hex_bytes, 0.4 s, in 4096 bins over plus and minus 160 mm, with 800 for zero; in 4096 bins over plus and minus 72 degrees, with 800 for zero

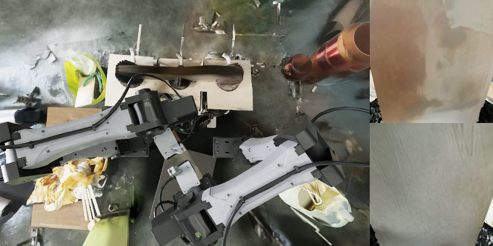R 41 610 -131, 8 100 -1, 85 -7 53, 75. L -76 608 59, -4 100 -3, -85 -5 -53, 74. Camera 1192, 0 99 13, 100 0 0

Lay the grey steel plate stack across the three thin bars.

94884F79E8047FA7E46996B07DC79B8038047E16A9
